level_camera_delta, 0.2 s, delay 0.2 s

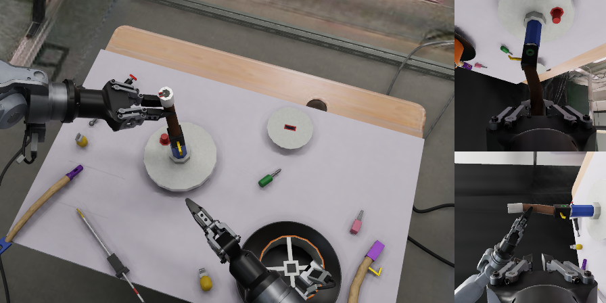R -63 784 233, -66 1 75, 2 100 0, 16. L -108 774 413, 85 48 19, -28 12 95, 20. Camera 983, 0 92 39, 100 0 0

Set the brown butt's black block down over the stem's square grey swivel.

R500500500500500500501 L497500497499486500480
